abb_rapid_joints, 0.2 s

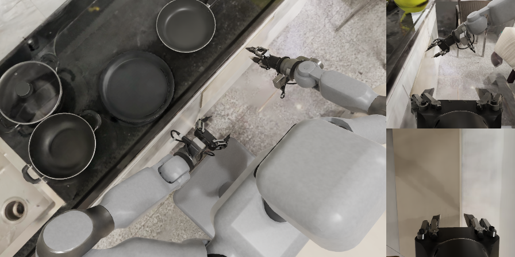R joints -117 40 52 106 -38 0 -5, 369 -480 258, 82 0 -57, 57 1 82, 50. L joints 131 61 -71 -132 -82 -5 -8, 240 -126 415, 0 -80 -60, -100 0 0, 88. Camera 171 96 1491, 12 -13 -98, -74 -67 0
T_ROB_R: MoveAbsJ [-116.8,39.7,51.7,105.9,-37.6,0.5,-5.3], vmax, fine, tool0;
T_ROB_R: g_MoveTo 50.3;
T_ROB_L: MoveAbsJ [130.6,60.5,-70.9,-132.0,-81.7,-4.7,-7.8], vmax, fine, tool0;
T_ROB_L: g_MoveTo 87.8;

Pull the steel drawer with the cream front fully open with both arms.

T_ROB_R: MoveAbsJ [-115.6,39.4,50.7,105.2,-37.4,0.3,-5.3], vmax, fine, tool0;
T_ROB_R: g_MoveTo 50.0;
